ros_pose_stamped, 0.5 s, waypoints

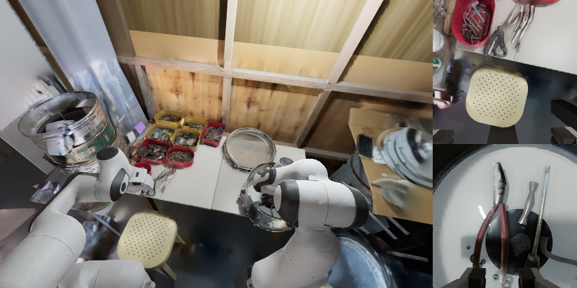R 420 -392 104, 1 1 -100, -97 -22 -1, 27. L 329 300 301, 0 0 -100, 0 -100 0, 78. Camera -74 -35 1114, 64 -4 -77, -3 -100 3
right_pose: {position: {x: 0.4204, y: -0.3918, z: 0.1040}, orientation: {x: -0.782, y: 0.623, z: -0.002, w: 0.005}}
right_gripper: {position: 0.0269}
left_pose: {position: {x: 0.3285, y: 0.3004, z: 0.3013}, orientation: {x: 1.000, y: 0.002, z: -0.001, w: 0.002}}
left_gripper: {position: 0.0780}

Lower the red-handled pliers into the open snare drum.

right_pose: {position: {x: 0.4003, y: -0.3803, z: 0.2267}, orientation: {x: -0.781, y: 0.624, z: -0.001, w: 0.001}}
right_gripper: {position: 0.0284}
